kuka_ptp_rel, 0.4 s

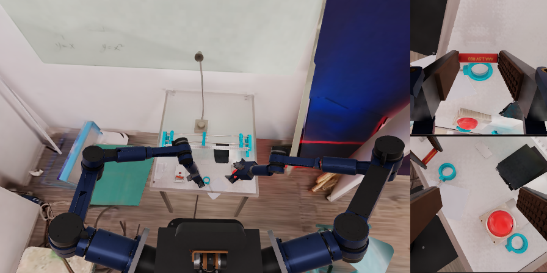R joints -15 39 -109 66 32 27, 402 -120 123, 31 48 -82, 84 -54 0, 75. L joints 10 77 -72 95 -57 -6, 376 35 45, 7 -19 -98, 93 37 0, 43. Camera -89 18 1334, 50 0 -87, 1 -100 1

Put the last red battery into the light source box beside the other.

R: GRIP(75.2)
L: PTP_REL {A1 -0.77, A2 -0.05, A3 0.25, A4 -0.64, A5 -0.66, A6 -0.46}
L: GRIP(38.4)
